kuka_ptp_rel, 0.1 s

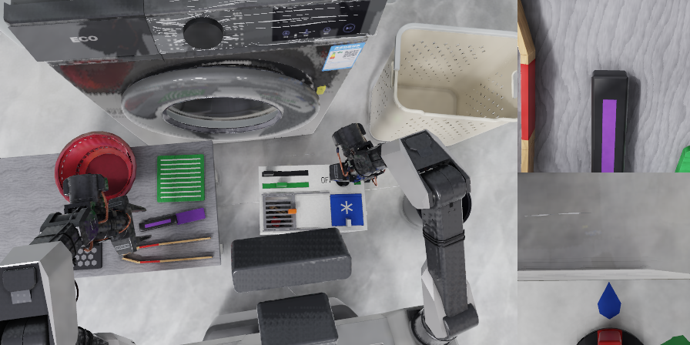R joints 16 123 -63 6 -6 20, 334 -237 333, 2 0 -100, -11 -99 0, 39. L joints 0 89 -50 25 -21 -94, 271 275 497, 4 -34 -94, 100 10 1, 51. Camera 196 25 1400, 17 -2 -99, -14 -99 0

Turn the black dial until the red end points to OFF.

R: PTP_REL {A1 -0.04, A2 1.15, A3 0.13, A4 -1.36, A5 -0.03, A6 -0.04}
R: GRIP(34.6)
L: GRIP(49.0)
